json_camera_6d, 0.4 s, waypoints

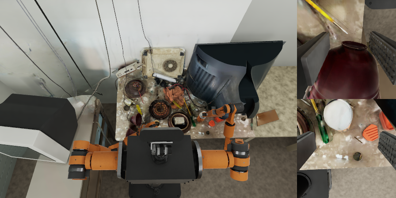R 454 129 1362, 1 22 97, 100 2 -1, 73. L -90 309 1467, -34 44 83, -2 88 -47, 49. Camera 1460, -1 -47 -88
{"right": {"position": [0.454, 0.129, 1.362], "rotation": [0.019, -0.974, 0.224, 1.000, 0.016, -0.014], "gripper": 0.073}, "left": {"position": [-0.090, 0.309, 1.467], "rotation": [0.941, 0.172, 0.291, -0.016, 0.882, -0.472], "gripper": 0.049}}

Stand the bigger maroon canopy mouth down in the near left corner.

{"right": {"position": [0.454, 0.129, 1.362], "rotation": [0.019, -0.974, 0.225, 1.000, 0.016, -0.015], "gripper": 0.073}, "left": {"position": [-0.090, 0.309, 1.467], "rotation": [0.941, 0.172, 0.292, -0.015, 0.882, -0.471], "gripper": 0.072}}
